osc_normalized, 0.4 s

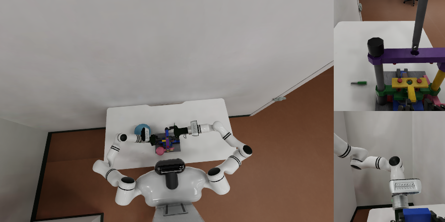R 299 -13 377, 1 97 -25, 100 -1 0, 44. L 293 73 174, -1 -72 -69, -100 1 1, 25. Camera 74 11 1396, 36 -2 -93, -10 -100 -1

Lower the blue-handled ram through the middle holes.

[-0.008, 0.003, -0.060, -0.001, 0.001, 0.011, 1.00, 0.000, 0.000, 0.000, 0.000, 0.000, 0.000, 0.10]
